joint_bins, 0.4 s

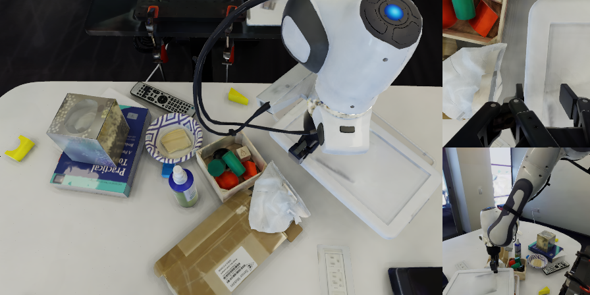R joints 22 41 2 -112 -3 153 -18, 546 247 140, -2 -1 -100, -67 74 1, 45. Camera 810 64 687, -45 0 -89, 1 100 0

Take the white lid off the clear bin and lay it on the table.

128 128 128 128 128 128 128 129
